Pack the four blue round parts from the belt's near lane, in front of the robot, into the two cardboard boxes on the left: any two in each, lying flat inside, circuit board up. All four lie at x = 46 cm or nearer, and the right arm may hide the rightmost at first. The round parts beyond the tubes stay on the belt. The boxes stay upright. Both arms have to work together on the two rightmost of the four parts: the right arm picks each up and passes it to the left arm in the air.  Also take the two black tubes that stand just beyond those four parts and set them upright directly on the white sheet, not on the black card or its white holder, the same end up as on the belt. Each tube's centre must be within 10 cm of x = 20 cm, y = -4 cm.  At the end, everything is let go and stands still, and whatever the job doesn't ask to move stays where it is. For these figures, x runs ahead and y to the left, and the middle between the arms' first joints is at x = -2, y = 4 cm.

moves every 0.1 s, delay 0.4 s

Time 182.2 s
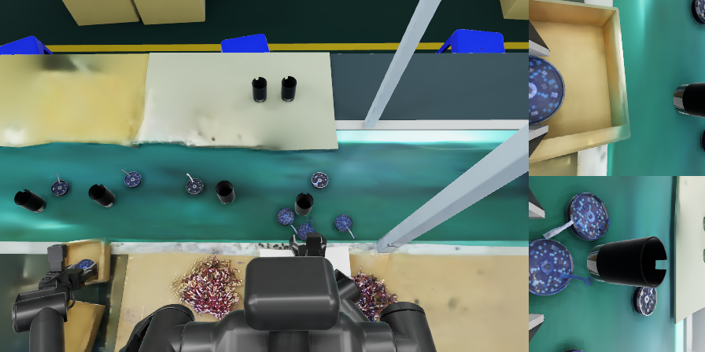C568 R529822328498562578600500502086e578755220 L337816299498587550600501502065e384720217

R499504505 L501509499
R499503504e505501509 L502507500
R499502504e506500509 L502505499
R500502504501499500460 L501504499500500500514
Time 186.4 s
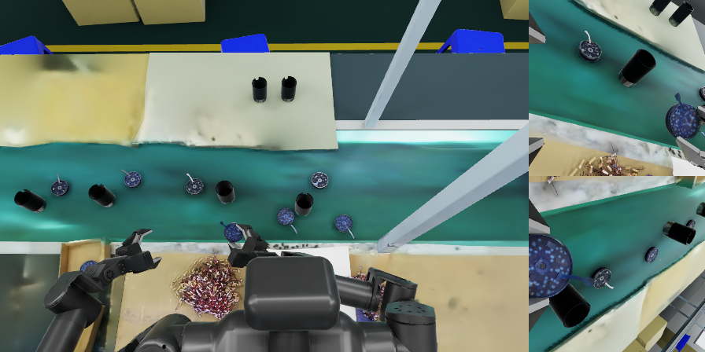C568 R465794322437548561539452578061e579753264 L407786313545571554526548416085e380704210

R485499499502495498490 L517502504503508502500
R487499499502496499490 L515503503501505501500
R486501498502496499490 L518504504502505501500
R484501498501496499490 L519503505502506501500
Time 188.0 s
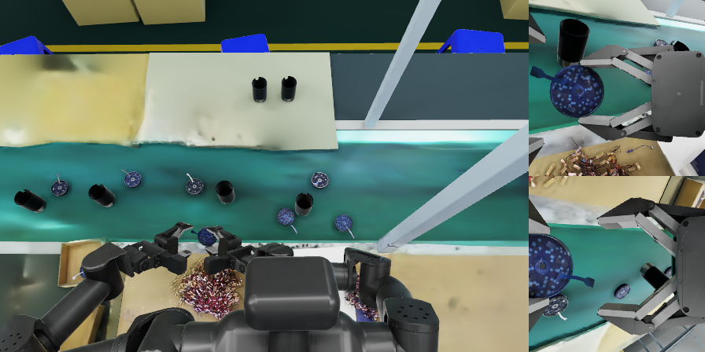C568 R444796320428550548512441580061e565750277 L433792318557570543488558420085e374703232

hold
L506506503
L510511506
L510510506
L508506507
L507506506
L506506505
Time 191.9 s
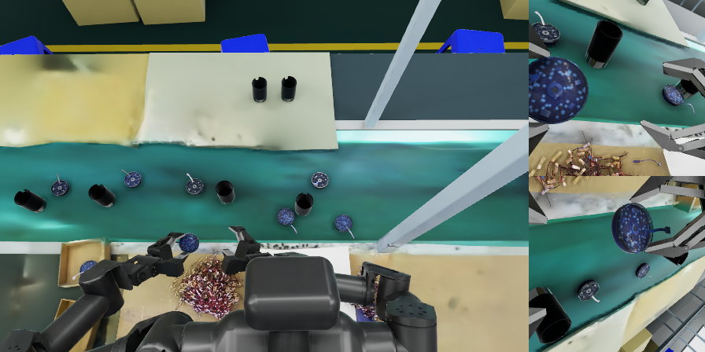C568 R461797320435548559532447579078e577752266 L425797314549568554515554418062e375703224

R529506503497511504508 L474503482496484496490
R528507501496510504508 L475502483496485495490
R529506503497511504506 L475503483497485495490
R529506503497511504500 L473503484497485496490
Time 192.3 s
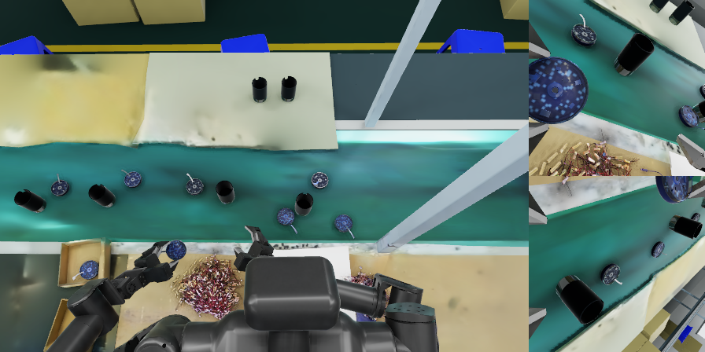C568 R473798322442547567547453574078e583753258 L414798307541568561537548421062e380703211

R528506502497510504500 L473503483496485496490
R529506503497510504500 L473503484496485496490
R529507503497511504500 L474503483496485496490
R529506503497511504500e505499478 L474503483496485496490e515501482
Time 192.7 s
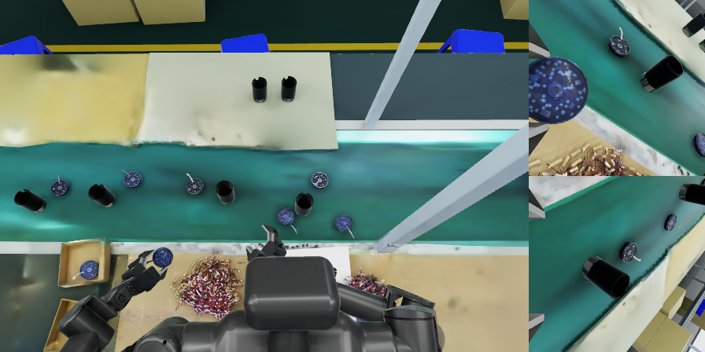C568 R484801323450546573561459568085e588753251 L404799301532568566557542429062e384703202

R529507503497511504500e505499479 L474503483497485496490e515502483
R529507503497511504500 L474502485497484496490
R529507503497510504500 L474502485497484496490
R530507503497510504500 L475502485497485496490
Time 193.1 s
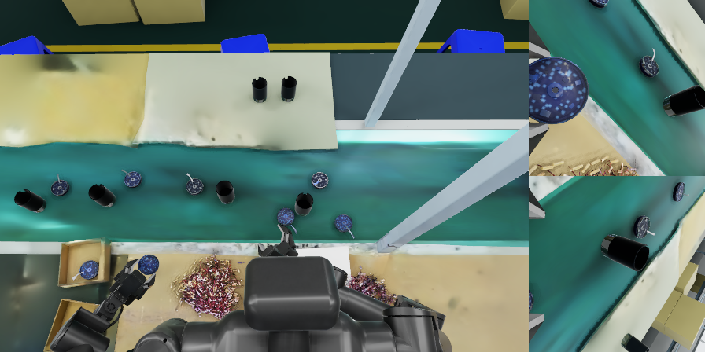C568 R496803325459547578573466559086e592752244 L393800294522570568573534441062e389702195

R530507503497511503500 L474503484497485496490
R530507503497511503500 L474502484497485496490
R529507503497511504500 L474502484497485495490
R530507503497511504500 L474502484497486495490
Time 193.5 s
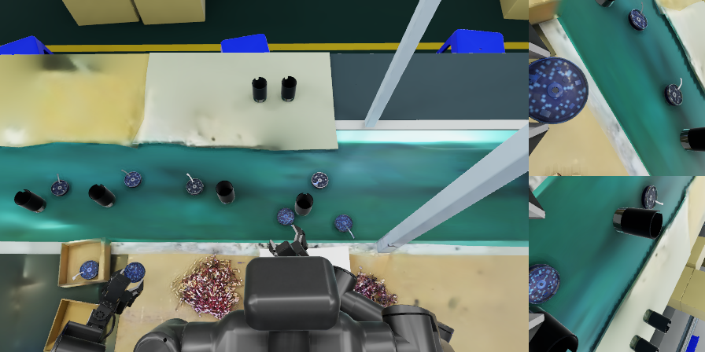C568 R508805327468548582583473549086e594751238 L383801288511572568587526458062e394702189

R529507503497511504500 L474503484496485496490
R530507504497511503500 L474502485496485496490
R529506503497510503500 L474501486497485496490
R529506503497510504500e498499487 L474502486497485497490
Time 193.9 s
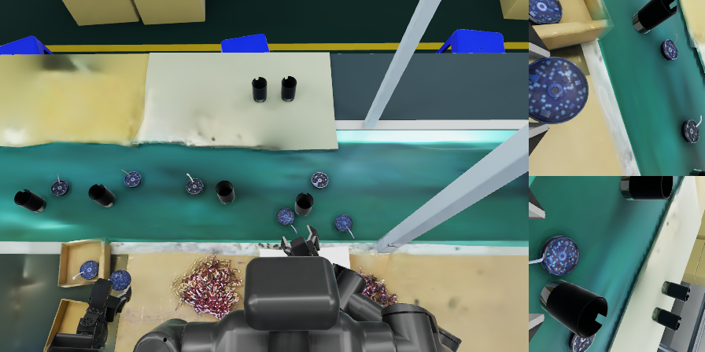C568 R520808328478550584591480536086e596750233 L372802281501575566596518477062e397702186

R530507503497511504500e497499486 L474502486497485497490
R529507503497512504500 L474501486498485496490
R529506504497511504500 L473501486498485496490
R529506504497511504500 L473502485497485496490
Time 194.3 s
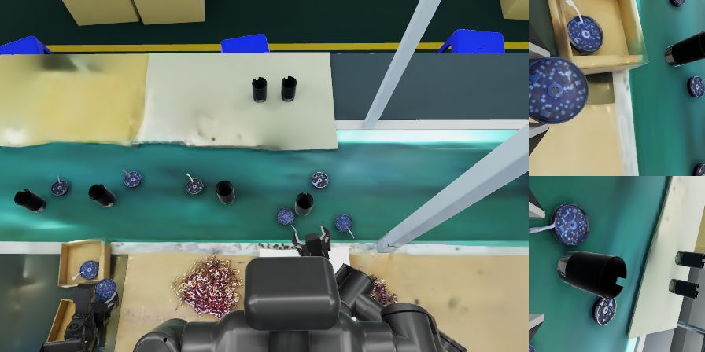C568 R531810330488553584596486522086e597749229 L362803274492579561599511498062e399702185

R529505504498511503500 L473502486497486496490
R528506503498510504500 L473501487497486497490e501510503
R517504502498506502500 L484500494499492499490e502508501
R515503502499504501500 L486499496501495499490
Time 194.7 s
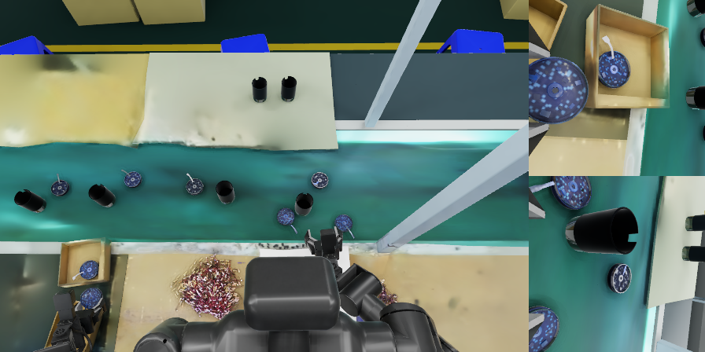C568 R543813332498557582599493507086e596749225 L352804267485582554598505520062e400704184

R516503502499505502500 L484501492500495498490
R518504502499505502500 L483501492499495499490
R515503502499504501500 L488501495499496499490
R512502502499503501500 L490500496500497499490
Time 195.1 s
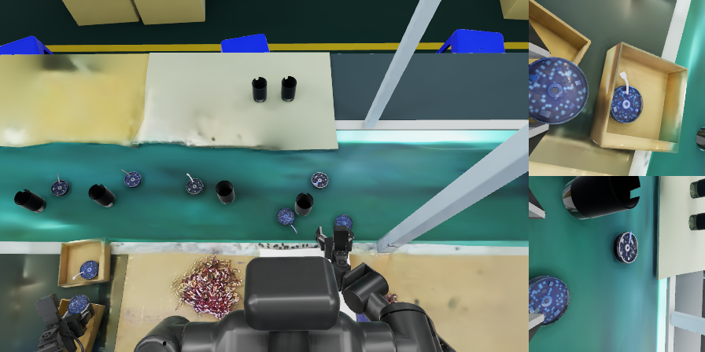C568 R553815333505559580600496496086e596748224 L344805262480585549594502534062e400706185

R510502501499503501500 L491500497500497499490
R509502501 L493500497
R508502501500502501500 L493500498500498500490
R508502501e497501496 L493500497
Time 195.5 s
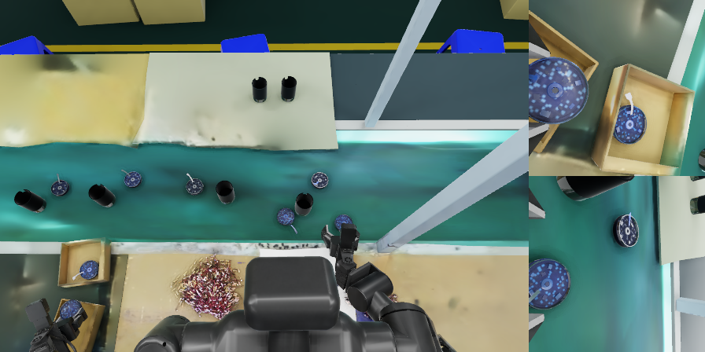C568 R559816334509560579599499490086e597748223 L338806259479586546592501540062e399707186

R507502500499502501500 L493500498500498499490
R505501500 L495500499
R502500500 L498499501
hold
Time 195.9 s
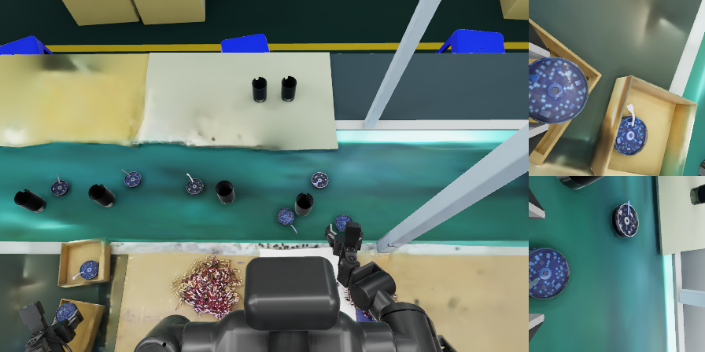C568 R562817334510561579599500487086e597748223 L335806257478586545590501543062e398707187

hold
hold
hold
L500510500
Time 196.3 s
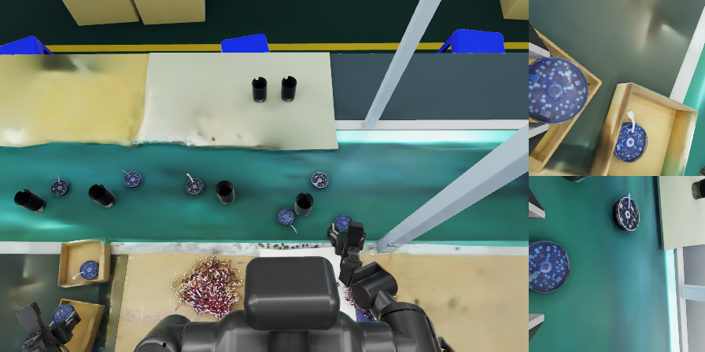C568 R564817334511562578599500486086e596748222 L334806256478587545590500544062e398708188

L500520499
R501507505 L501525499
R501513508 L501522501
R501513509 L501519502
R500511507 L501515502
R500509506 L501512501
R500507505 L501510501
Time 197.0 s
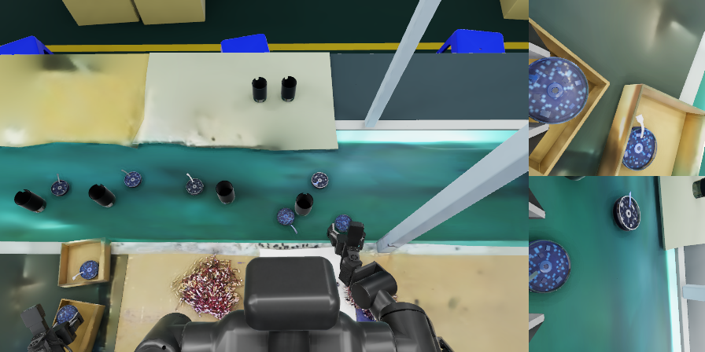C568 R564819335511562578599501486086e595749223 L333813255478587545590500545062e398711190

R500505504 L501509501
R500505504 L500508501
R499506504 L500508501
R499505503 L501506501
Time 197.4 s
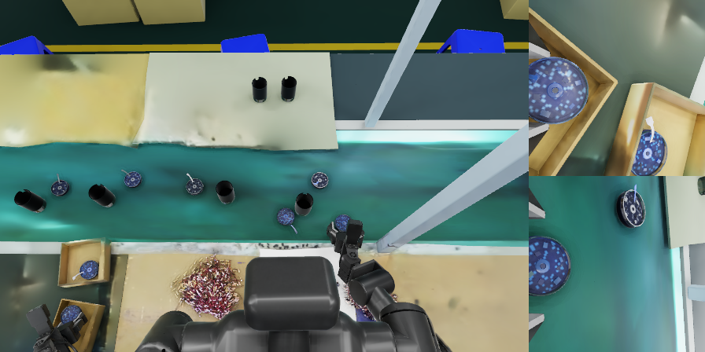C568 R564823338511562578599501485086e593750226 L333819256478587545590500545062e398715192

R500503502 L501505501
R500502502501500500460 L500503501500500501514
R499501502501500500460 L500503500500500500509
R499502500500500500470 L501502500500500500506
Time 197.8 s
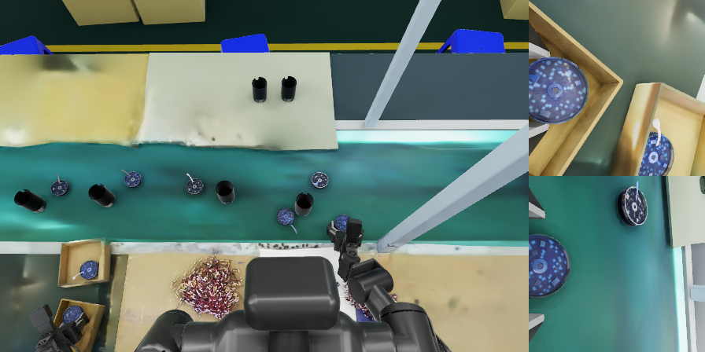C568 R565825339511562578599501485086e592751227 L333822256478587545589500545062e398717193

R499501500500500499484
R499501500500500499484
R499501500499500500484
R500497500 L500496500
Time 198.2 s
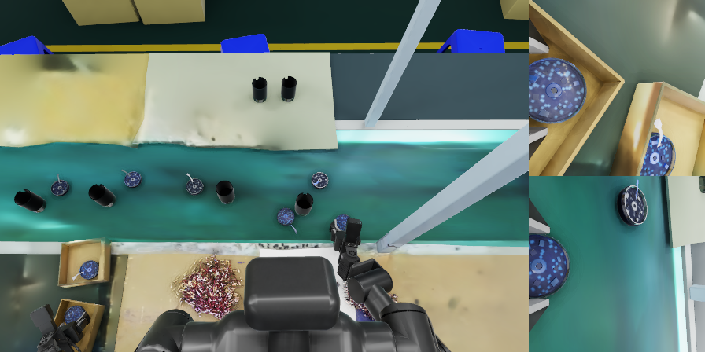C568 R565826340511561578599501485062e591752227 L333823256478587545589500545070e398718194

R500493500 L500492501
R496485499501498499490 L499483499
R491479498502496498490 L499476498
R476470496502492497490 L506462502501505502500
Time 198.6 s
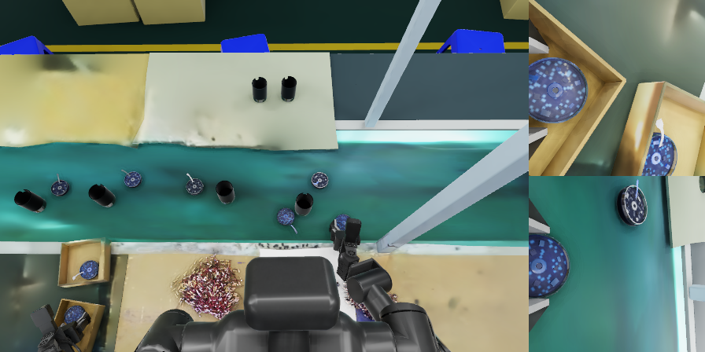C568 R564826340512562578599500485062e591752227 L334823256478587545589500545070e398717193

R463463494503489496490 L514452507501509503500
R456459494504488496490 L525454512502513504500
R455462493503489496490 L532458516503515505500
R461468495503490496490 L529472513502514504500
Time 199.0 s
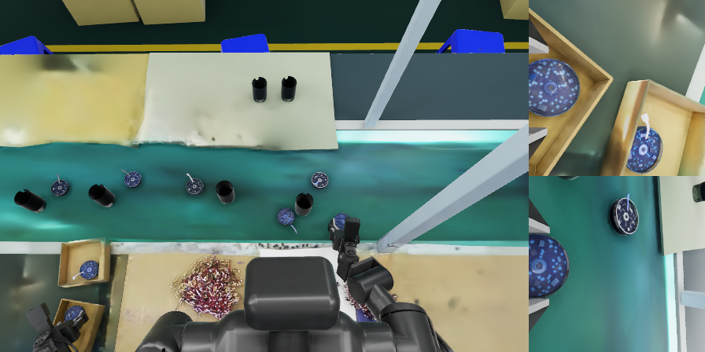C568 R561819339509561579599499489062e594750227 L334815257478586546590500543070e398713190

R468473497503491497490 L522482510502513504500
R475479497502492497490 L517489508502510503500
R476482498503491497490 L519491510502512503500
R476485498504490496490e500501506 L523492512503515504500
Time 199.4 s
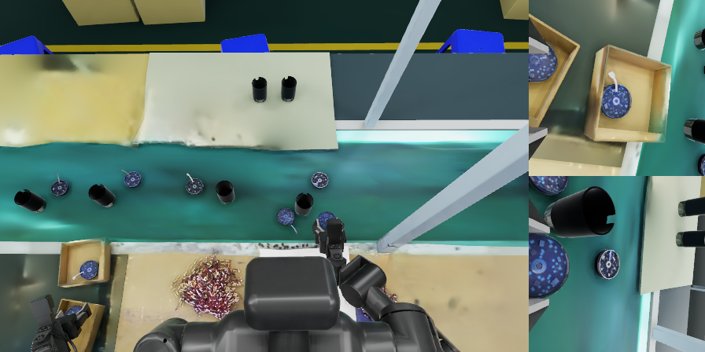C568 R544804336500557582600493505062e597749227 L345798264482583553596504526070e401702183

R474488497503489496490e499501507 L526494513503516504500
R473489496503489496490 L526496513503516504500
R472489497504489496490 L526497513503516504516
R472491497503489496490 L527498514503516504516
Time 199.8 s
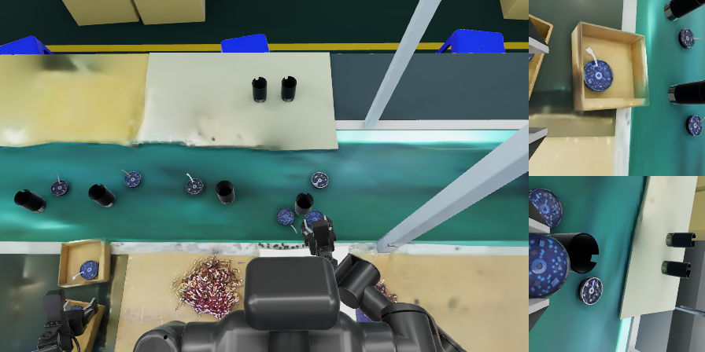C568 R533796335492554584598488517062e597749230 L352792269487580559599510508070e402697181

R472492497503489496490 L527499514503516504511
R473493497504489496490 L527499514503516504500
R472495497504489496490 L527499514502516504500
R472496497503489495490 L527499515502516504500
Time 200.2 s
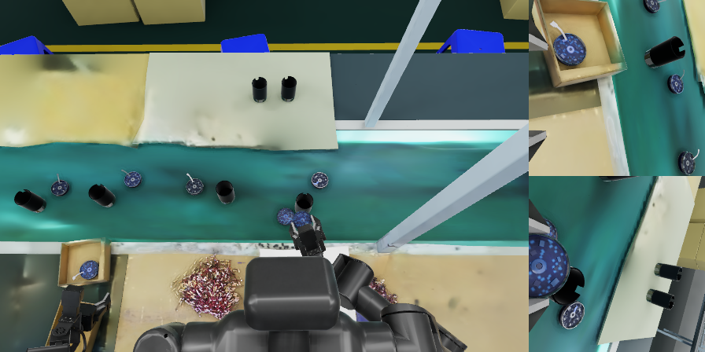C568 R522793333481551584593481532062e597750233 L363790275496576565597517485079e401696181

R472496497503489496490 L527500515503516504500e495506506
R471495497504489496490 L526500514503516504500e495508506
R472498497503489496490 L526499516504516503500
R471498497503489496490 L526500517504517504500
